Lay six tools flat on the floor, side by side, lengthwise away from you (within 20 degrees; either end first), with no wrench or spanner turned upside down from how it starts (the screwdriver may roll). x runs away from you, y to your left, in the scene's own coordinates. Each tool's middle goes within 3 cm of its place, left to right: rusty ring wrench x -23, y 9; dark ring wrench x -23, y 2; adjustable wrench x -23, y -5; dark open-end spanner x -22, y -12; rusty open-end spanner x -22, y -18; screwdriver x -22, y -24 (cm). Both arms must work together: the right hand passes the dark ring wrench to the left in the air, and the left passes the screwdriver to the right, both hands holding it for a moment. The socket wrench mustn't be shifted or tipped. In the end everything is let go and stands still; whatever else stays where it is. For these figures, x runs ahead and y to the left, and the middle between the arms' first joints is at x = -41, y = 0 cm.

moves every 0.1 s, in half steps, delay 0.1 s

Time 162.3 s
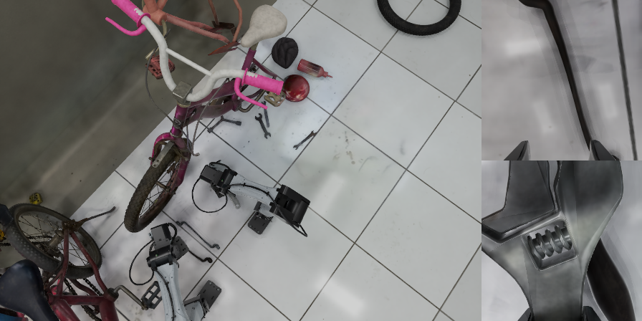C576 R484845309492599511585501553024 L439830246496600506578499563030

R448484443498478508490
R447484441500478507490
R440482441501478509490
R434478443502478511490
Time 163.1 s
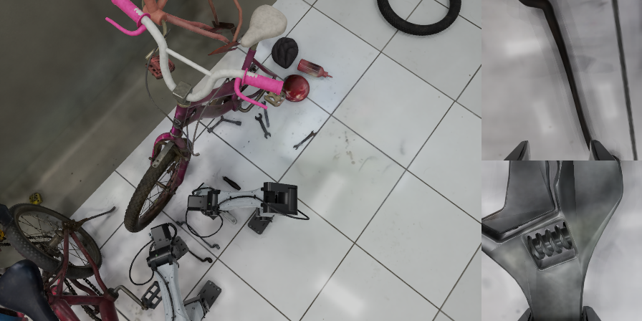C576 R475848289494600506565499576024 L439830246496600506578499563030

R432494454508484512490
R436500461507488514490
R446498473507492514490
R455498482506496513490
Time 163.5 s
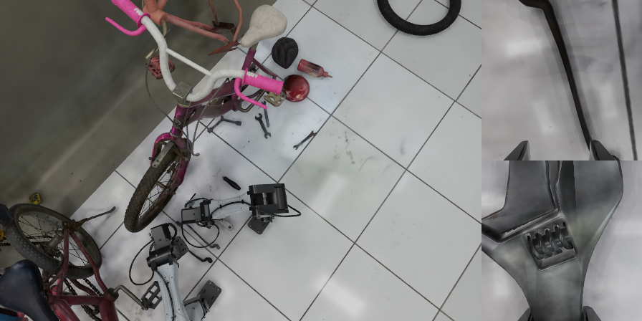C576 R470851281494600507557498582024 L439830246496600506578499563030

R459500489506498513490
R463502491505498511490
R470502494505498511490
R475502495504500509490
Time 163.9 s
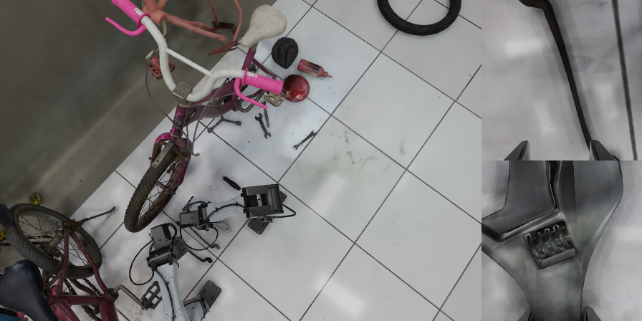C576 R467854280492599508556498583024 L439830246496600506578499563030

R480504494505498508490
R484506494504498507490
R485506495504500507490
R490504495
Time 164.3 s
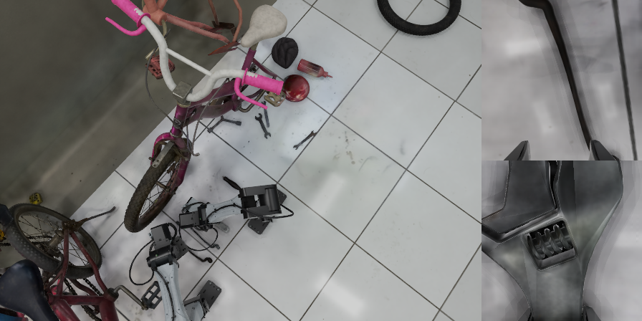C576 R465856279489599509555499583024 L439830246496600506578499563030

R494504494
R494502494
R494504494
R494502494
R494502494
R494502494
R494504494
R494504494
R494502494501500502524
R494502494501500502524
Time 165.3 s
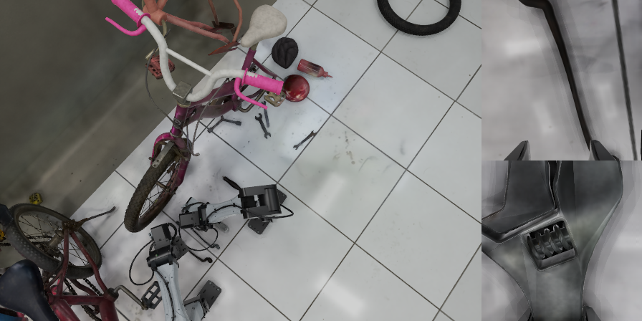C576 R465856280488599509555499583025 L439830246496600506578499563030

R494504494501500502519
R495504492
R496504491
R495504492
R495492492
R495480492
R495466492
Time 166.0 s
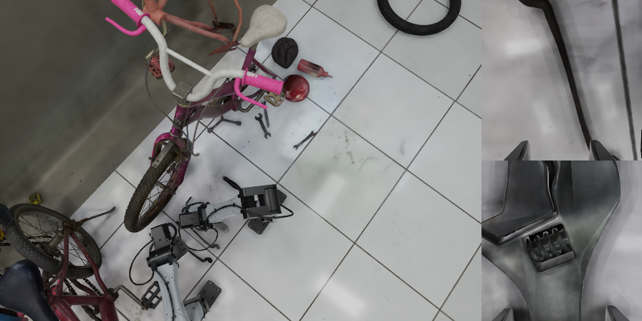C576 R464856280488599510556499583046 L439830246496600506578499563030

R490452492
R477430491499498510500
R466410489498498516500
R476418506494500523500
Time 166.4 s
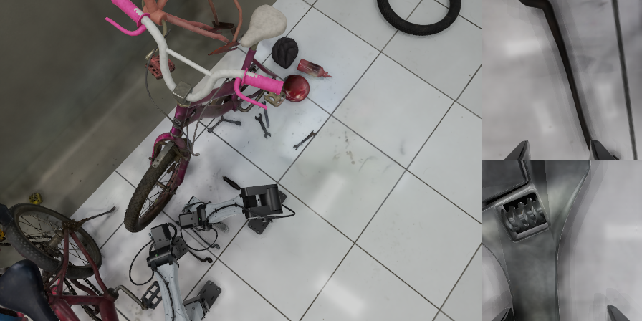C576 R468852280495599511555494583046 L439830246496600506578499563030

R492438524491500527500
R513460542490500528493
R531480551491498523493
R532488549489494524493
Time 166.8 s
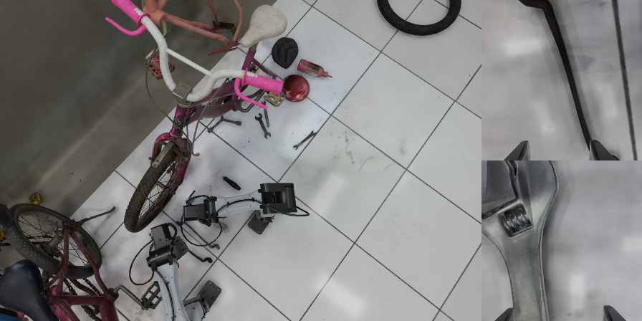C576 R469845285484598508558503581042 L439830246496600506578499563030

R528490546489492524500
R530492545489490524494
R528492544491488523500
R527490545492486524495
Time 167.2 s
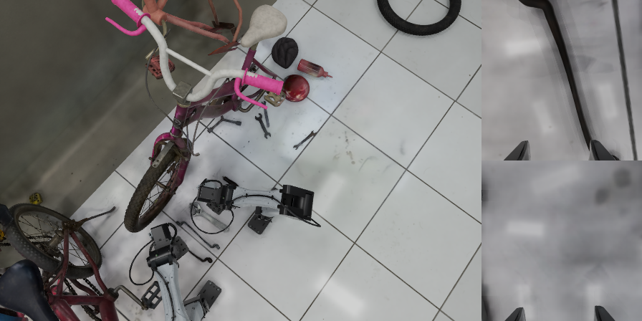C576 R477846295475597504560513579034 L439830246496600506578499563030

R524490544492486524500
R524490544495486525500
R523490542496484524500
R523488542501484523495
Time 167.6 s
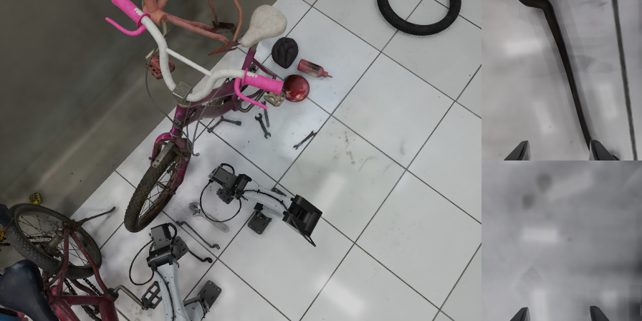C576 R484847305467594500562521576030 L439830246496600506578499563030

R522486545503486522495
R525486546506488520500
R525486546506490517500
R526488547507492514500
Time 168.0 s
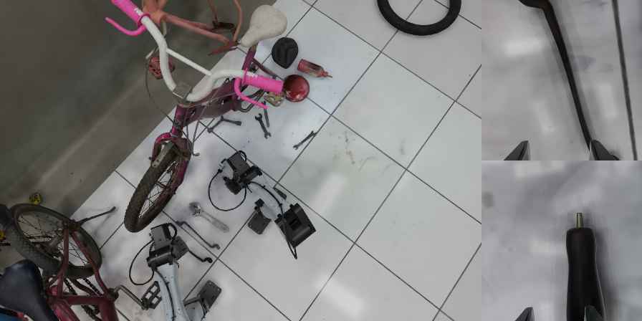C576 R490847314460592501562526574026 L439830246496600506578499563030

R526486550510494512500
R524482556515498512500
R523478564517500511500
R523474571518502510500
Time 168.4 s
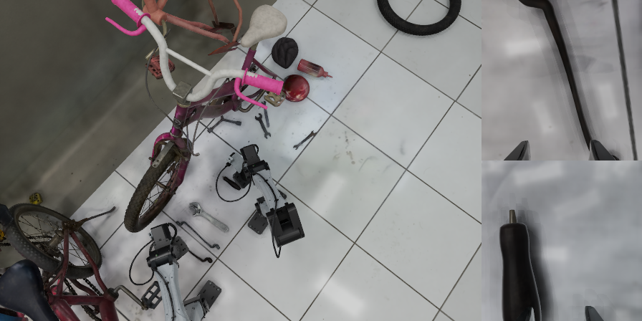C576 R497849320458591503564527572026 L439830246496600506578499563030

R523470578523504509500
R523468583524506508500
R526468583523508506500
R528468582522510505500
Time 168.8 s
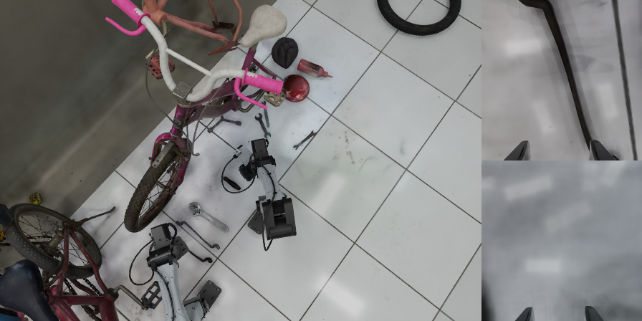C576 R503849329458590511569524568026 L439830246496600506578499563030

R530468583524510504500
R530468583523512502500
R533470584522514500500
R536470584522514500500
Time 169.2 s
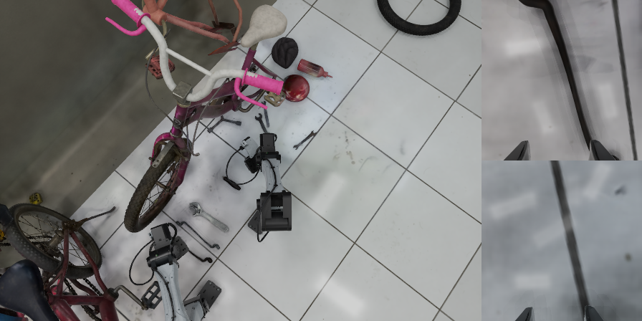C576 R509849339460589521575519564026 L439830246496600506578499563030

R537470583521516499500
R540470584521516496500
R542470583520518494500
R546472585520520494500
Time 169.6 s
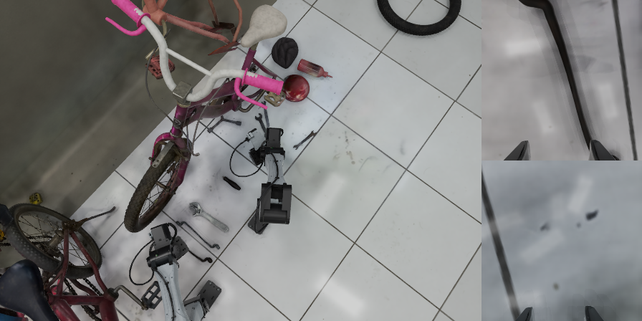C576 R515848350463588530580514558026 L439830246496600506578499563030

R547474584519522492500
R547474584517524494500
R547474584517524494500
R534474564514520496500
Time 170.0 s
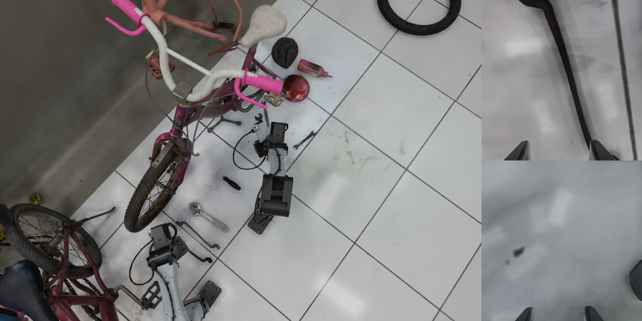C576 R521848360469586540586508551026 L439830246496600506578499563030

R529480560511518495500
R528482561511516495500
R527484563514516496500
R523480550512512497500
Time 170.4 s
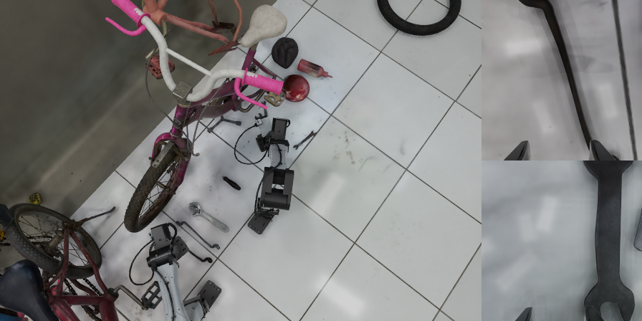C576 R524849365473586544589505545026 L439830246496600506578499563030

R518484543511510498500
R515484545511508498500
R512486544509508499500
R511484543508508497500
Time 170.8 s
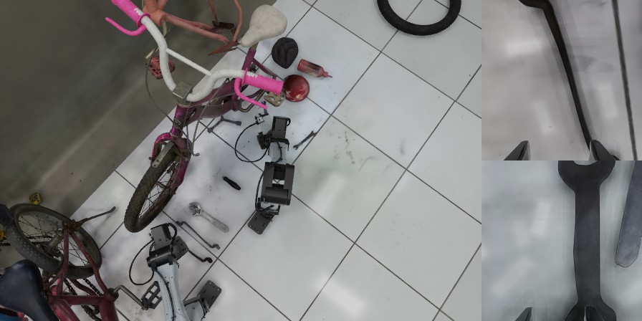C576 R526851369476585546591503542026 L439830246496600506578499563030

R510482544511506498500
R508482545511506498500
R506484542511504498500
R505480537509504499500
